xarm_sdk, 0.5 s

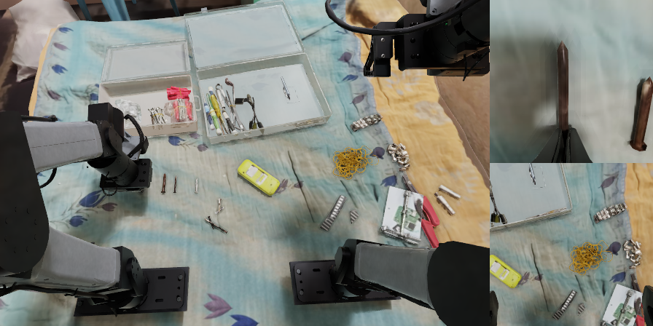R 271 -256 346, 47 -1 -88, -2 -100 0, 98. L 238 238 24, 12 -1 -99, 0 -100 1, 6. Camera -41 3 629, 48 -4 -88, -5 -100 2
right.set_servo_cartesian([271.0, -255.5, 346.1, 179.8, -28.0, -1.1])
right.set_gripper_position(850)
left.set_servo_cartesian([237.6, 238.4, 24.1, 179.5, -7.1, -0.2])
left.set_gripper_position(48)

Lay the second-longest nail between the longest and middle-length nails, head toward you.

right.set_servo_cartesian([270.9, -255.4, 346.1, 179.8, -28.0, -1.1])
left.set_servo_cartesian([240.5, 239.5, 33.5, 180.1, -7.5, -0.2])
left.set_gripper_position(147)
